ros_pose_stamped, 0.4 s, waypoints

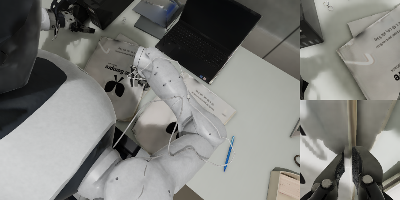R 328 6 33, -4 11 -99, 34 -93 -11, 9. L 359 346 209, 79 -21 -57, -25 -97 1, 120. Camera 78 -225 843, 25 19 -95, 62 -79 0
right_pose: {position: {x: 0.3284, y: 0.0060, z: 0.0330}, orientation: {x: -0.983, y: -0.172, z: 0.009, w: 0.056}}
right_gripper: {position: 0.0092}
left_pose: {position: {x: 0.3587, y: 0.3461, z: 0.2086}, orientation: {x: 0.880, y: -0.110, z: 0.459, w: 0.061}}
left_gripper: {position: 0.1202}

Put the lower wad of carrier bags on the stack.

right_pose: {position: {x: 0.3234, y: -0.0267, z: 0.1476}, orientation: {x: -0.980, y: -0.135, z: 0.019, w: 0.148}}
right_gripper: {position: 0.0000}
